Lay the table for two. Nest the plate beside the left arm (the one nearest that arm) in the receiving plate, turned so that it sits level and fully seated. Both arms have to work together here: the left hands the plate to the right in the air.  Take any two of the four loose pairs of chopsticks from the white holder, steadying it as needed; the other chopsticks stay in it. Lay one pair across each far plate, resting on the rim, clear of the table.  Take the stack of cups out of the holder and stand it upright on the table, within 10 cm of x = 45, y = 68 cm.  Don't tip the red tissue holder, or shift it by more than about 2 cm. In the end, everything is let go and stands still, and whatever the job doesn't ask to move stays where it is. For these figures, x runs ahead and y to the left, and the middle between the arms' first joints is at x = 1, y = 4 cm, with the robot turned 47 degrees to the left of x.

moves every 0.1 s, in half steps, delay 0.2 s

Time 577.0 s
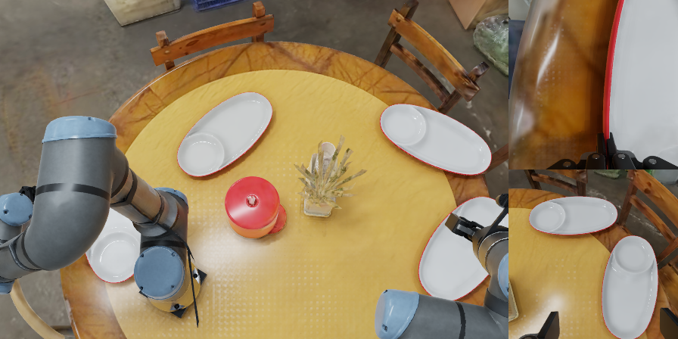C569 R618726303525587542588499452088 L381823327556582512580443518005

L484312526
L492292540500498500496
L508288562500496500496
L521288580
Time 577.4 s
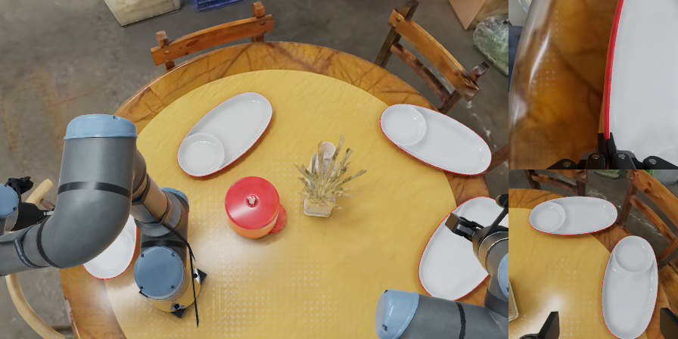C569 R618726303525587542588499452088 L379805329556582512580443518005

L538296601500494500496
L551304615500492500496
L575316623500492500496
L596328625500490500496
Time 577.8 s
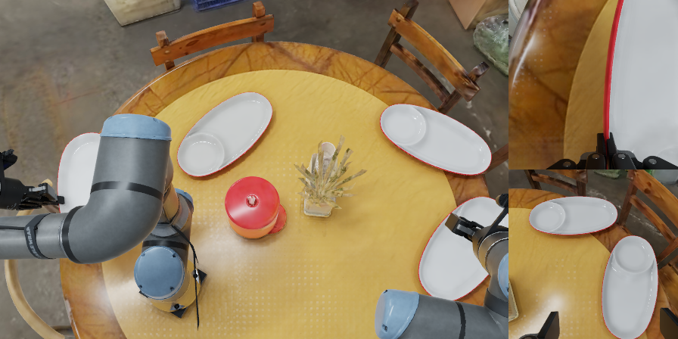C569 R618726303525587542588499452088 L381780339555582513580443519005

L623346619501492502496
L646360612501492502496
L669380598501492502496
L686394587500492500496
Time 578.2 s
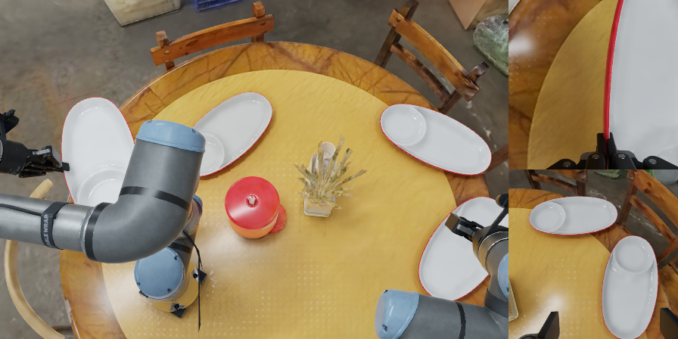C569 R618726303525587542588499452088 L393760354555582515579443522005

L700412575500494500496
L710424567500494500496
L717438557
L723446551500494500496
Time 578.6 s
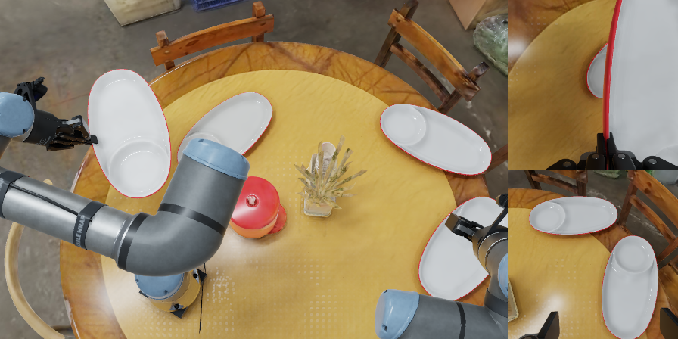C569 R618726303525587542588499452088 L415748364554583517579444525005

R503502501499490507495 L724452543
R507504501499480513495 L727456540
R512506504497462525486 L728458531502494499496
R515508505498448533486 L729460522
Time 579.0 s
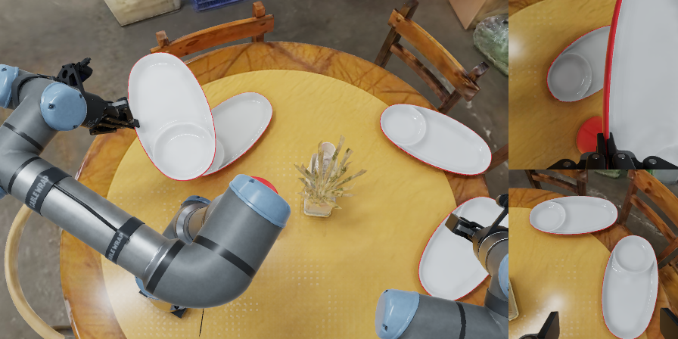C569 R618726303523588542588500453088 L442742371553583518578444526005

R520508507497436540480 L730462509502494499496
R522510506497428546481 L731464496502494499496
R526510507497422551479 L731468478500494500496
R528508506496420555479 L729470464499494498496
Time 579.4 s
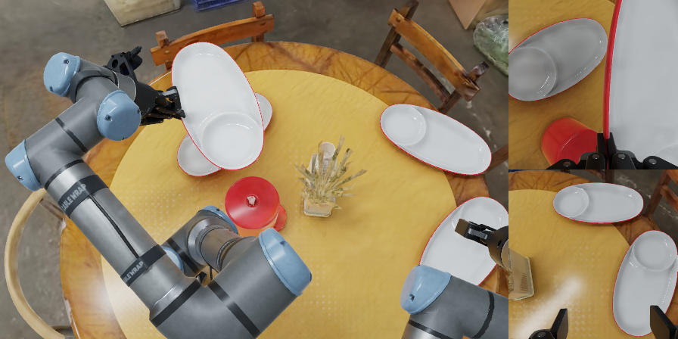C569 R619728304500591542596512474074 L469738374553583519578444528005

R528508506497418557479 L726474446499494498496
R529508503497418557479 L722478430501494497496
R527508504498422555481 L716482411501494497496
R527506502499426550482 L710486396502494499496
